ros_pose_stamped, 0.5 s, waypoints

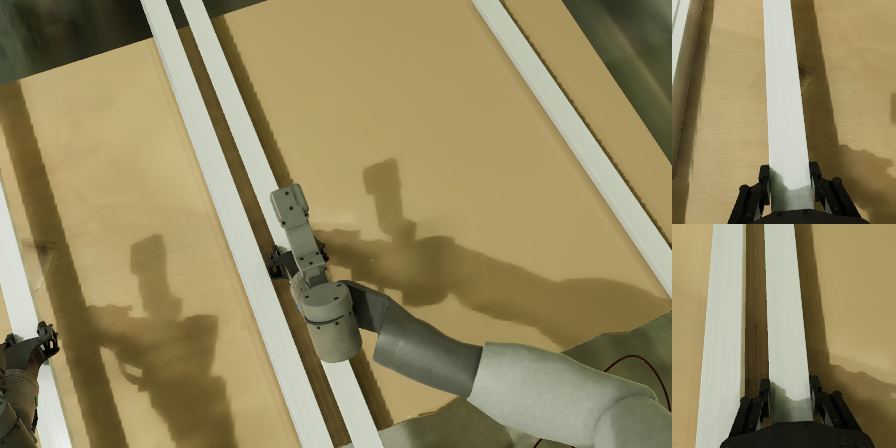R 569 -21 37, 71 -1 -71, -1 -100 0, 36. L 568 366 74, 71 2 -71, 2 -100 0, 36. Camera 187 58 1008, 37 -15 -92, -38 -93 0
right_pose: {position: {x: 0.5686, y: -0.0214, z: 0.0369}, orientation: {x: 0.924, y: -0.004, z: 0.381, w: 0.001}}
right_gripper: {position: 0.0359}
left_pose: {position: {x: 0.5678, y: 0.3655, z: 0.0742}, orientation: {x: -0.924, y: -0.010, z: -0.383, w: 0.005}}
left_gripper: {position: 0.0361}

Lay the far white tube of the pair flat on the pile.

right_pose: {position: {x: 0.5685, y: -0.0215, z: 0.0375}, orientation: {x: 0.924, y: -0.003, z: 0.381, w: 0.002}}
right_gripper: {position: 0.0479}
left_pose: {position: {x: 0.5673, y: 0.3235, z: 0.0743}, orientation: {x: -0.923, y: -0.009, z: -0.384, w: 0.005}}
left_gripper: {position: 0.0000}
